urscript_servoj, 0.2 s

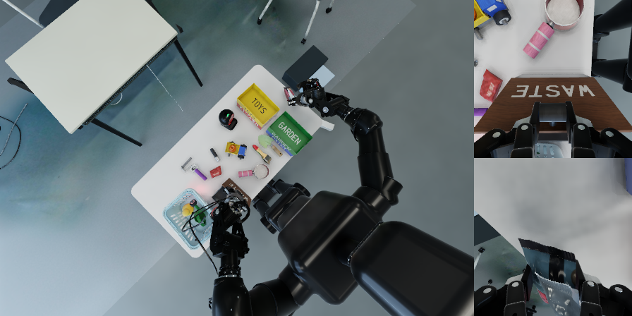R joints 60 -40 -5 40 -52 33 -16, 463 -499 73, 38 -18 -91, 44 90 0, 45. L joints -130 26 50 -100 -89 22 38, 312 131 245, 0 -21 -98, -100 -3 0, 29. Camera 385 66 1047, 7 -7 -100, -71 -71 0
servoj([1.0457, -0.7067, -0.0826, 0.7034, -0.9100, 0.5694, -0.2740]) # right
rq_move(123) # right
servoj([-2.2685, 0.4458, 0.8714, -1.7437, -1.5484, 0.3793, 0.6660]) # left
rq_move(170) # left

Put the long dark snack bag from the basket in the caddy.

servoj([1.0463, -0.7043, -0.0817, 0.7030, -0.9085, 0.5698, -0.2743]) # right
rq_move(134) # right
servoj([-2.2508, 0.3877, 0.8248, -1.7137, -1.5964, 0.3916, 0.6464]) # left
rq_move(180) # left
